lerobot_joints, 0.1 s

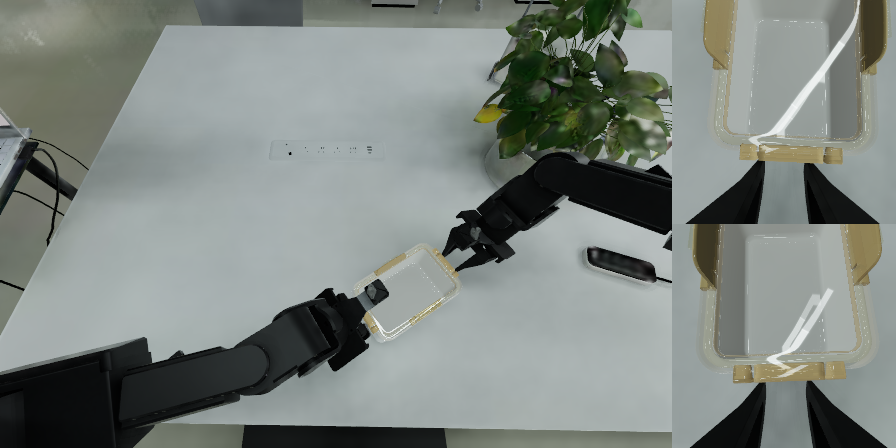R joints -49 44 79 -82 -1 67 -7, 435 -190 65, -28 48 -83, 87 50 0, 31. L joints 12 -28 -75 114 19 18 -55, 328 -8 64, 31 -48 -82, -84 -54 -1, 30. Torso joints 40. Base. Camera 221 27 593, 49 0 -87, 1 -100 0
{"right_j1.pos": -49.4, "right_j2.pos": 44.0, "right_j3.pos": 78.6, "right_j4.pos": -82.5, "right_j5.pos": -1.4, "right_j6.pos": 67.1, "right_j7.pos": -7.5, "right_grip.pos": 31, "left_j1.pos": 12.3, "left_j2.pos": -28.5, "left_j3.pos": -74.9, "left_j4.pos": 113.9, "left_j5.pos": 18.7, "left_j6.pos": 18.3, "left_j7.pos": -54.8, "left_grip.pos": 30, "t1.pos": 40.0, "forward.pos": 0.0, "left.pos": 0.0, "turn_left.pos": 0.0}

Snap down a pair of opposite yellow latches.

{"right_j1.pos": -49.6, "right_j2.pos": 44.0, "right_j3.pos": 79.5, "right_j4.pos": -81.7, "right_j5.pos": 2.1, "right_j6.pos": 66.9, "right_j7.pos": -12.5, "right_grip.pos": 30, "left_j1.pos": 12.1, "left_j2.pos": -30.2, "left_j3.pos": -74.9, "left_j4.pos": 114.8, "left_j5.pos": 18.7, "left_j6.pos": 18.3, "left_j7.pos": -54.1, "left_grip.pos": 30, "t1.pos": 40.0, "forward.pos": 0.0, "left.pos": 0.0, "turn_left.pos": 0.0}
